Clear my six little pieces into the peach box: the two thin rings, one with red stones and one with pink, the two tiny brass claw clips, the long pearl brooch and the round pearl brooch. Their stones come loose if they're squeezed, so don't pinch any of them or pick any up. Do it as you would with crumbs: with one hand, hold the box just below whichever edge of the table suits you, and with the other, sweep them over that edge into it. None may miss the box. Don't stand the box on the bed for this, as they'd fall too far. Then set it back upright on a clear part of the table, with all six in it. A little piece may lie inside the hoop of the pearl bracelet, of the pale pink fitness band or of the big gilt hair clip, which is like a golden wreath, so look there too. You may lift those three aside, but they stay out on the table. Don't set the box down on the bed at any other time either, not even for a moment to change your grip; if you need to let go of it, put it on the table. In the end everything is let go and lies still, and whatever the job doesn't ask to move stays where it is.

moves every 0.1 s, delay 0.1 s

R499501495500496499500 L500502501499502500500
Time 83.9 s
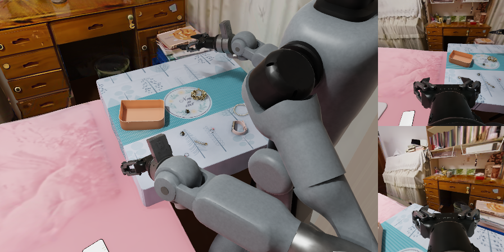C545 R488681563419526553556502583102e620677467 L461681401456556570585501553102e568632296

R498501490500492497500 L501503503498504500500
R497502481501485494500 L501507506495508501500
R494501472501479492500e528482544 L501509508494511501500e459484480
R495502468501474490500e528475555 L501513511492515500500e444479477
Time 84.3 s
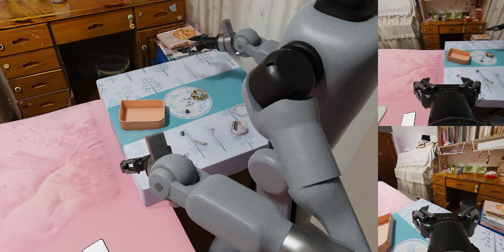C545 R487683556413531539542501591102e625674474 L461682403461559571589504545102e560630293

R495503464502471488500 L503518510489518500500
R495505465502471488500 L502519512488520501500
R494505464501471489500 L502518513489520501500
R494506466501471488500 L501518513489520501500e426473499
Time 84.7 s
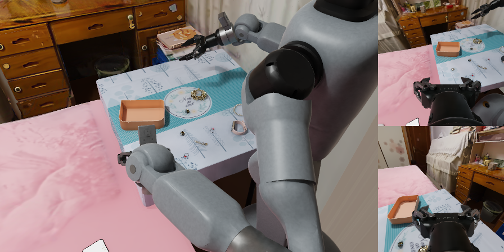C545 R484684539410544502500497600102e631663495 L462689408479569569598510519102e535623287

R494506466502471488500e478463549 L501518512488520501500e424468505
R493507467504471489500e470465542 L502519512487520502500
R494510467505471489500 L501519512488520501500
R492513466507471490500 L501518512488520501500
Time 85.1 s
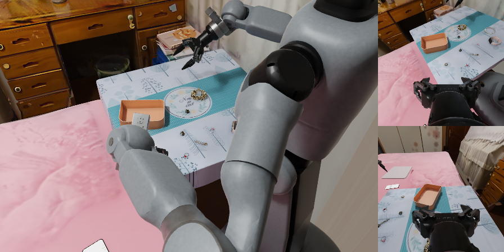C545 R483687522426558467458497590102e621650512 L464696414497580560598513488102e504610291

R489514464510471492500 L499518511488520501500
R489516463511471493500 L500518512488521501500
R490516462511471493500 L498519511488520502500
R490516462512472493500 L498519509488519502500e446444575
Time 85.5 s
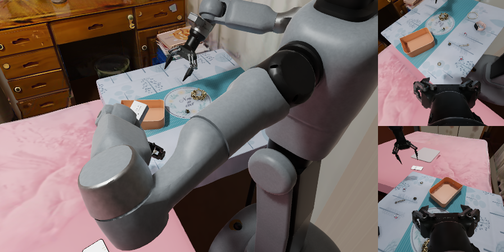C545 R480694507452572450423493564102e602641519 L465702421512588545590510457102e475591310

R489516462512471493500e445471501 L500520507488519502500e461466571
R489516462512471493500e442468497 L500516508490516501500
R491517465513471493500 L499511508492513501500
R492516467511474493500 L498509504495509501500
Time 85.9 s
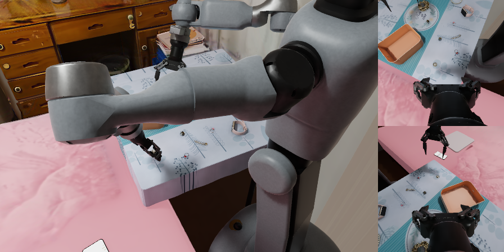C545 R477700492481584449404494525102e580631518 L466709424519594527576504435102e459575336

R492514469510476494500 L499506503497506501500
R494511480507483496500e463476485 L499504500498502500500
R495507486505490497500e474476491
R499505502505496498500
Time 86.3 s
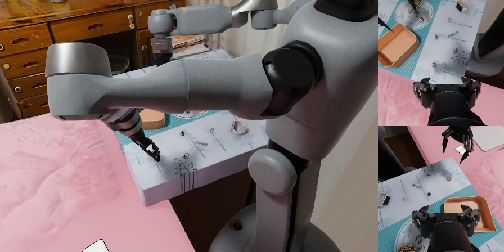C545 R474705480501589455400499495102e563625511 L465710425520595522571502430102e457574345

hold
hold
hold
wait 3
R500507501500500500460
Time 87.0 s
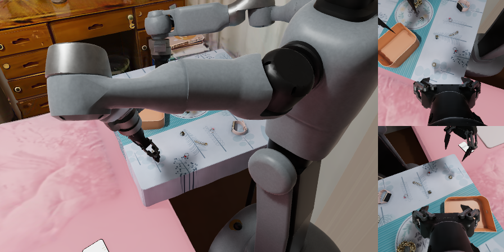C545 R474706480503591458400500493102e560622510 L465711425520595522571501430102e457574345

R499514501500500500460
R500527500500500499460
R500535499499500499460e491503490
R501535499499500499471e491501490
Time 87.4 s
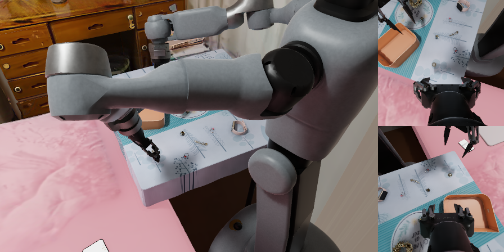C545 R473712480503590457400500493056e559623508 L465711425520595522571501430102e457574345

R502530505502500499484
R501519502
R502515498
R501508499
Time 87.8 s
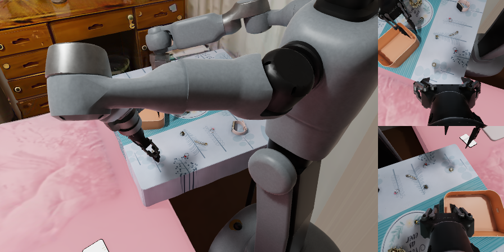C545 R473722481503591458400500493035e556624505 L465711425520595522571501430102e457574345

R501504498
R501501499
R501501499
R501501499
R501501499
R501501499
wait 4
R500500499500500500465
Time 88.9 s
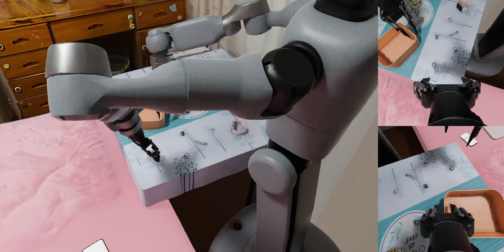C545 R473723481503591458400500493035e556625504 L465711425520595522571501430102e457574345

R500500499500500500465
R500500500500500500476
R500500500500500500495
hold
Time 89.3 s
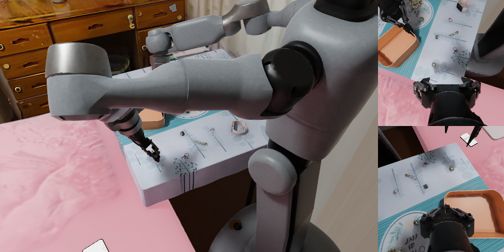C545 R473723481503591458400500493002e556625504 L465711425520595522571501430102e457574345

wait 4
R500495500
R500489500
R507481496500499500498
R512475493499498501498
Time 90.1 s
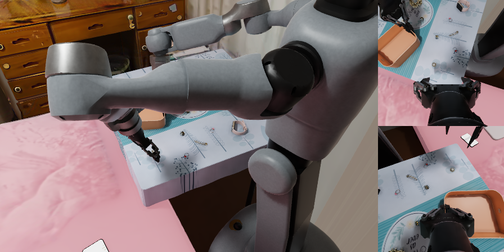C545 R475722480504591458400501493002e557624506 L465711425520595522571501430102e457574345

R528475483499493501498e525482531
R541478475500491501498e530480533
R556486470501488501498
R563490464500487501498
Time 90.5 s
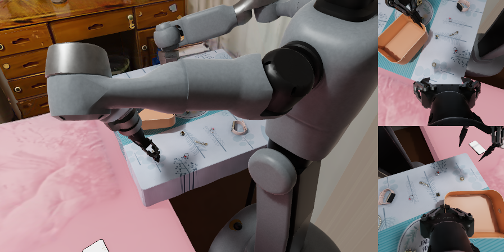C545 R490713472508591459401501483002e569619517 L465711425520595522571501430102e457574345

R562493458499487501498
R558493453499488502498e525489517
R552495446498491503498e519492512
R548496443498492504498
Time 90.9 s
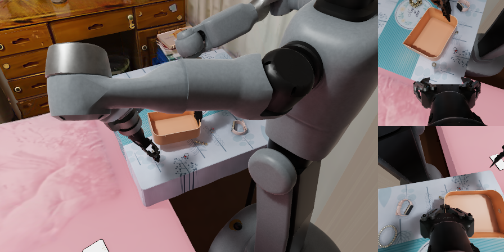C545 R510712456512591459405499470002e579617524 L465711425520595522571501430102e457574345

R543498438498493505498
R542500434497494505498
R541499432496494506498
R540499432496494506498
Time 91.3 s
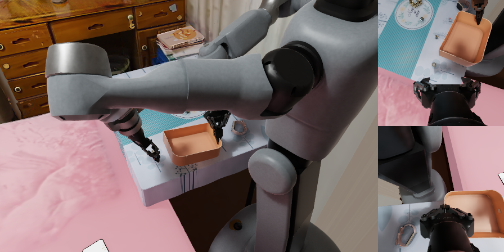C545 R526712433508591459407492463002e582620524 L465711425520595522571501430102e457574345

R536506439497495505498
R532514447497496504498
R522530465498497502498e501532484
R514541478498497501498e505532484
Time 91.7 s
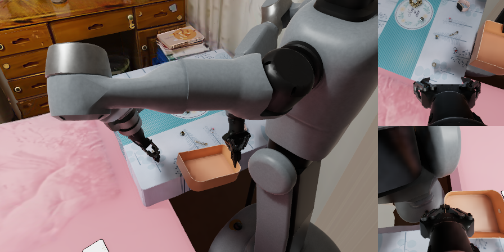C545 R539718409504590456411483458002e581630519 L465711425520595522571501430102e457574345

R505550492
R501553500
R499546504
R499537503
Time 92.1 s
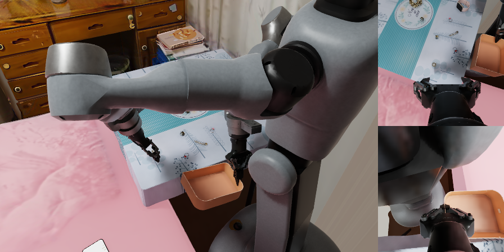C545 R540736407504589455411482457002e583639515 L465711425520595522571501430102e457574345

R498523502
R498515501e506511494
R498506500e506508496
R498501499
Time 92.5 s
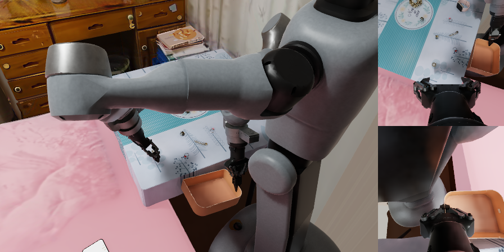C545 R541744408505589455411483457002e584643512 L465711425520595522571501430102e457574345

R497500501
R497500501
R498499501
R498499501
R498500501
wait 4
L506501502501497500460
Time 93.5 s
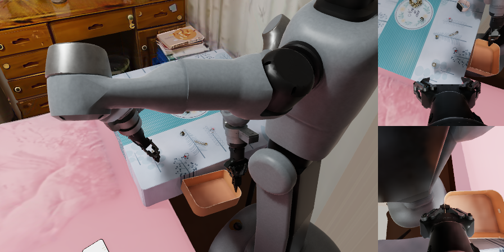C545 R540745408504589455411483457002e585644512 L465711425520595522571501430102e457574345

R499500501 L512502504501493499460
R498500502500501500498 L527506505503486498460
R498500503 L535508508505481497460
R498501504500502500498 L547510507505477496460
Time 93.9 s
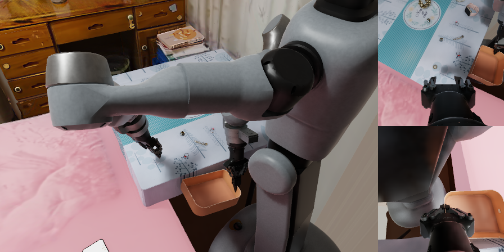C545 R540745408504589455411483458002e585644512 L470712428516594529582503442055e457577341

R498501504 L549510511506475496465
R498501503 L550509509505478496481
Re505505498 L545509507504480496493
Re505505498 L533505506504485497500
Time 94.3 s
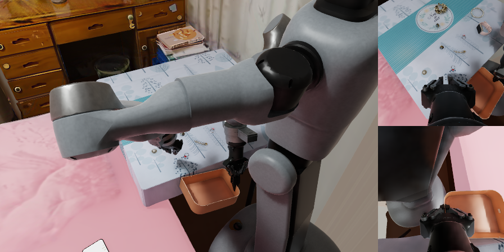C545 R539745409503589455411482459002e586644512 L486717432508591540597503475015e458586337

L525503503503491498500e495503514
L512501503501496499500e495497514
L505500500
hold
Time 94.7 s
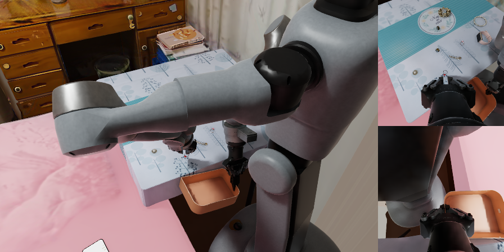C545 R539745409503589455410482459002e587645512 L495718433506590544599500487014e456588341

hold
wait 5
L503502513500505500500
L505505527500510500500
L504513531501507501500
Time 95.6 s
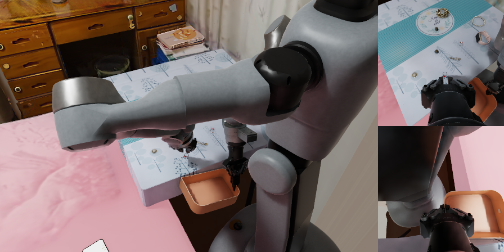C545 R539745409503589455410483459002e587645512 L496718437508590544598500482014e455588345

L503520525e491506548
L504521513e494504540
L501518506
L500514498
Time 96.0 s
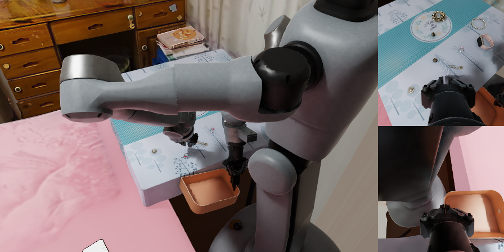C545 R539745409503589455410483459002e587645512 L497724446509589545597502478014e452589361

L500508496
L500505497e500494512
L501504497e499492516
L499502499
